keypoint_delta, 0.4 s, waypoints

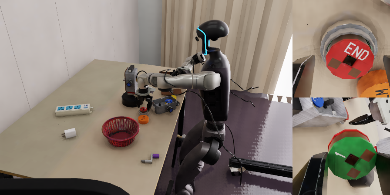R 150 661 1284, -59 27 -76, -51 -85 9, 39. L -17 720 1103, 0 100 0, 83 0 -56, 59. Camera 756, 0 51 86, 100 0 0

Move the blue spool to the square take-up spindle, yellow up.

R500500500480467503520533496 L542451519497499487505500511
